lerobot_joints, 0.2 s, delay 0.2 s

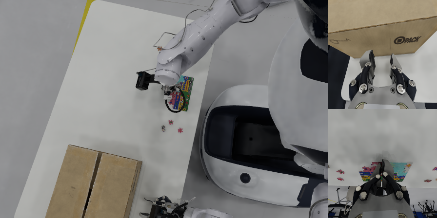R joints -34 -68 25 -78 -34 50 68, 342 -106 12, -1 2 -100, -4 -100 -2, 0. L joints 88 -26 -54 -104 36 31 23, 351 340 113, 92 -5 -38, -10 -99 -11, 41. Camera 310 204 968, 4 -23 -97, -99 -16 0
{"right_j1.pos": -33.8, "right_j2.pos": -68.4, "right_j3.pos": 25.3, "right_j4.pos": -78.2, "right_j5.pos": -33.7, "right_j6.pos": 49.8, "right_j7.pos": 67.8, "right_grip.pos": 0, "left_j1.pos": 88.3, "left_j2.pos": -26.2, "left_j3.pos": -53.7, "left_j4.pos": -104.1, "left_j5.pos": 36.0, "left_j6.pos": 30.5, "left_j7.pos": 23.3, "left_grip.pos": 38}

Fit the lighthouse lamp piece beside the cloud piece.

{"right_j1.pos": -34.7, "right_j2.pos": -68.2, "right_j3.pos": 25.7, "right_j4.pos": -78.8, "right_j5.pos": -33.8, "right_j6.pos": 49.8, "right_j7.pos": 67.8, "right_grip.pos": 0, "left_j1.pos": 88.3, "left_j2.pos": -26.2, "left_j3.pos": -53.7, "left_j4.pos": -104.1, "left_j5.pos": 36.0, "left_j6.pos": 30.5, "left_j7.pos": 23.3, "left_grip.pos": 39}
